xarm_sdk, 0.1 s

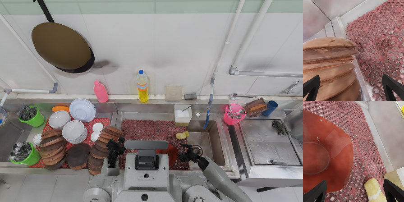R 331 -215 395, 57 70 -44, 77 -25 59, 79. L 365 248 435, 80 1 -60, -31 -85 -42, 89. Camera -94 -37 1651, 57 3 -82, 2 -100 -2
right.set_servo_cartesian([331.3, -214.8, 394.6, 126.7, -42.7, 114.1])
right.set_gripper_position(747)
left.set_servo_cartesian([365.4, 247.5, 435.5, -145.2, -42.6, -45.1])
left.set_gripper_position(842)

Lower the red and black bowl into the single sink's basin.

right.set_servo_cartesian([310.1, -210.6, 387.7, 129.4, -35.3, 120.2])
right.set_gripper_position(696)
left.set_servo_cartesian([366.4, 247.6, 437.5, -145.2, -42.6, -45.0])
